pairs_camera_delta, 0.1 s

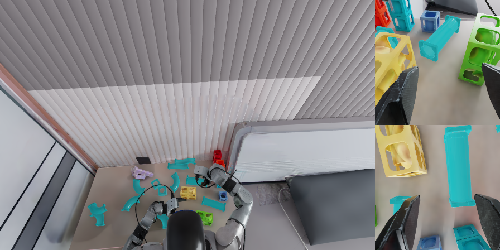R 89 322 942, -36 55 75, 25 -72 65, 53. L -9 446 884, 95 6 32, 17 73 -66, 59. Camera 1051, -3 -66 -75

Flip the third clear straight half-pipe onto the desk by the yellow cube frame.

R: position x=-7 y=-12 z=+12 rotation rx=+0.3 ry=+0.4 rz=-1.0 grip=+1 | L: position x=+0 y=+0 z=+0 grip=+1
